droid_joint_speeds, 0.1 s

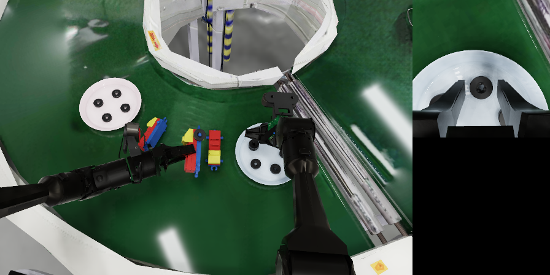R joints 11 133 -108 1 48 0, 543 -186 27, 39 8 -92, 20 -98 0, 37. L joints -25 111 -48 38 -57 -99, 403 -5 131, 59 -79 -13, 7 22 -97, 31. Camera 168 -115 748, 41 13 -90, 27 -96 -1

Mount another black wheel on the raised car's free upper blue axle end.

[0.00, 0.00, 0.00, 0.00, 0.00, 0.00, 1.00, 0.00, 0.00, 0.00, 0.00, 0.00, 0.00, 1.00]
